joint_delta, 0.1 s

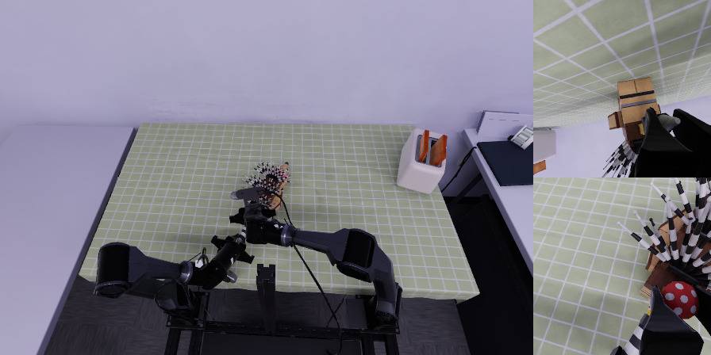R joints 70 113 -90 -44 55 80, 276 104 141, 64 14 -75, 21 -98 -1, 31. L joints -74 69 -14 82 42 68, 195 144 82, 74 -21 -63, 41 89 18, 18. Camera -195 18 1016, 57 4 -82, 3 -100 -2

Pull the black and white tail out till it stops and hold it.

R504500511500503507469 L500500500500500500482
